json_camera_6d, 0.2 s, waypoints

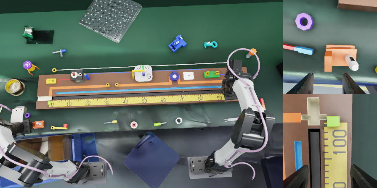R 458 -6 1049, 35 23 91, 4 96 -26, 48. L -560 155 1004, -4 1 100, 99 -13 4, 31. Camera 1084, 0 -27 -96
{"right": {"position": [0.458, -0.006, 1.049], "rotation": [0.937, -0.127, -0.325, 0.039, 0.964, -0.264], "gripper": 0.048}, "left": {"position": [-0.560, 0.155, 1.004], "rotation": [-0.127, -0.992, 0.009, 0.991, -0.127, 0.039], "gripper": 0.031}}

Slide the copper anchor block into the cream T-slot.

{"right": {"position": [0.458, -0.006, 1.049], "rotation": [0.937, -0.127, -0.326, 0.039, 0.964, -0.263], "gripper": 0.048}, "left": {"position": [-0.561, 0.155, 1.004], "rotation": [-0.127, -0.992, 0.008, 0.991, -0.127, 0.039], "gripper": 0.031}}
